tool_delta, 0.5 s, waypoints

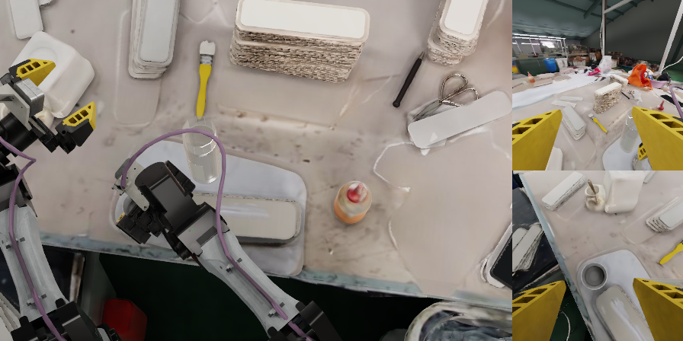R -189 1325 368, -51 75 43, 60 -6 80, 89. L -281 1098 481, 71 0 70, 70 -2 -71, 94. Camera 1476, 1 95 30, 100 -1 0

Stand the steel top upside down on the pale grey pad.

R493494485498497501505 L500500500500500500501
